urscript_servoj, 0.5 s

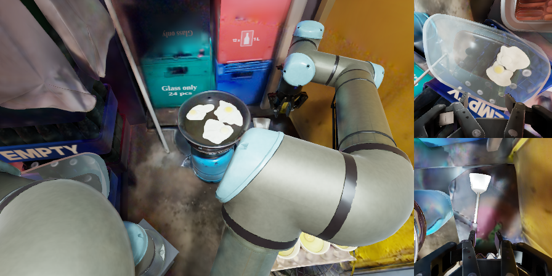R joints 107 -49 62 -98 -94 157, 667 120 347, -8 -9 -99, 65 -76 2, 39. L joints 198 -106 135 -132 -120 27, -118 560 407, 40 33 -85, -91 25 -33, 69. Camera 71 3 1005, 42 34 -84, 63 -78 0
servoj([1.8659, -0.8470, 1.0818, -1.7068, -1.6350, 2.7483]) # right
rq_move(142) # right
servoj([3.4550, -1.8427, 2.3546, -2.3086, -2.0911, 0.4629]) # left
rq_move(53) # left

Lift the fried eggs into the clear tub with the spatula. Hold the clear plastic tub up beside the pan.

servoj([1.8721, -0.7953, 1.0566, -1.7320, -1.6106, 2.8267]) # right
servoj([3.5423, -1.7099, 2.2383, -2.1763, -2.1411, 0.6333]) # left
rq_move(52) # left
